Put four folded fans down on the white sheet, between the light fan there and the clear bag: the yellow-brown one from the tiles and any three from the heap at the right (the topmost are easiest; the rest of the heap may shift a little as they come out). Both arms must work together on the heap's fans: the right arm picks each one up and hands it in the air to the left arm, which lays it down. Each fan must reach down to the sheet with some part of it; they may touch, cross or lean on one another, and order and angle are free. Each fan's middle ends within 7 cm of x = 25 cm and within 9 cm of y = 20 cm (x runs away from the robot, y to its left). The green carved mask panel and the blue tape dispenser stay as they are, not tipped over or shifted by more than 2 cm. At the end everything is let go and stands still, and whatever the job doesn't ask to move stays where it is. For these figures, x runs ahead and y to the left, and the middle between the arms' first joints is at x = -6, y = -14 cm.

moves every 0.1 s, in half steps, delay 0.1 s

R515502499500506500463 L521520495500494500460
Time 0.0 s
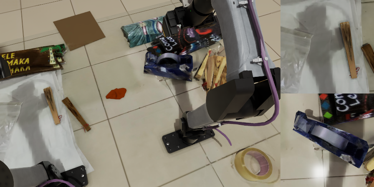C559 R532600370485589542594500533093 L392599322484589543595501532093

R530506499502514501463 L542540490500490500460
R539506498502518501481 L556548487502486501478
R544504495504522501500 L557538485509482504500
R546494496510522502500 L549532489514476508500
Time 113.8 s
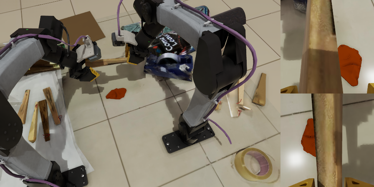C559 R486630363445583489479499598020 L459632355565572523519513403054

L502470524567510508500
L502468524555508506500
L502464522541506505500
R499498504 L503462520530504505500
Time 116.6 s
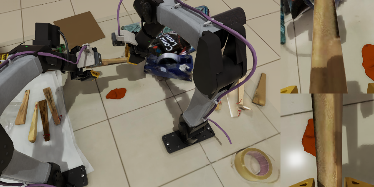C559 R486629362445582489479499598020 L459630357564565540515541410054

L503472503543506510500
L503466508550506508500
L501464515542504507500
L500468517532502506500
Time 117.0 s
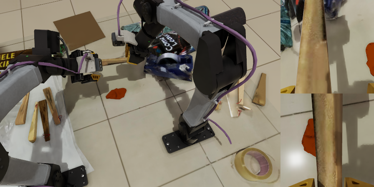C559 R486629362445582489479499598020 L459630355564561547512552415054

L501468520524502505500
L499474513518502504500
L499478508514500503500
L499480508514500503500
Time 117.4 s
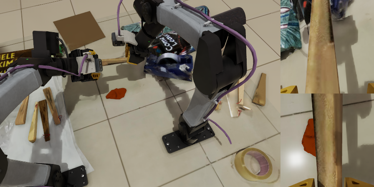C559 R486629362445582489479499598020 L459629357564558550511558419054

L500480506512500502500
L500480506511500504500
L500478506511500504500
L500478506511500504500
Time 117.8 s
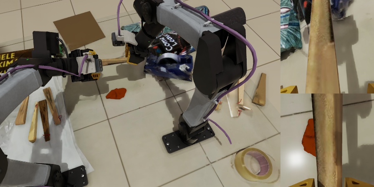C559 R486629362445582489479499598020 L459629357563558551511558419054

L500478506512500502500
L500478506512500502500
L500478506512500502500
L500478506512500502500
L500478506512500502500
L500478506512500502500
L500480504509500504500
L500480504509500504500
L500482504509500504500
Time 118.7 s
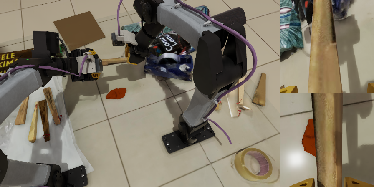C559 R486629362445582489479499598020 L460629357563558551511559420054

L499484504507500503500
L499484504508500501500
L499484504508502501500
L499484504508502501500
L499484504508502501500
L499484504508500501500
L500482506508500501460
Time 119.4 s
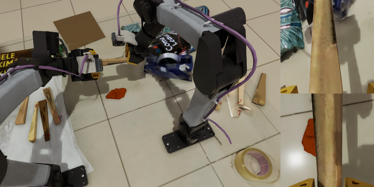C559 R486629362445582489479499598020 L460628357563558552511559420054

L499482508506500500460
L499486508506500502465
L498488506504500501475
L498488506504500501475
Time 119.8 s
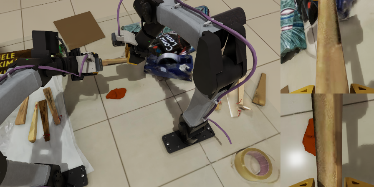C559 R486629362445583488479500598020 L460628358563557553511561421025

L498488506504500501475
L498488506
L498488506
L498488506
L498488506
L500488504
L500490504
L500490504
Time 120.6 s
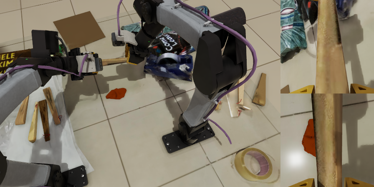C559 R486629362444582488479499598020 L459627358563557553510561421025

L500490504
L500492504
L500492504
L501492503
L501492503
L501492503
L501492503
L501492503
L501492503
L501492503
L501492503
L501492503
L501492503
L501492503
R500502500498500499540 L501494503
R502502501498500499540 L501494503
R500502500500500500540 L501496503
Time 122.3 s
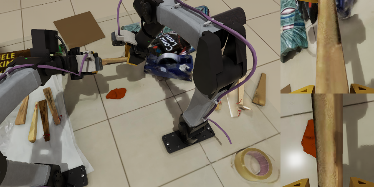C559 R485629363444582489479499598043 L459626358562557554510562422025

R500502500500498500522 L501506496
R500502500500498500516 L502510494
R500502500500498500506 L502510494
L502510494
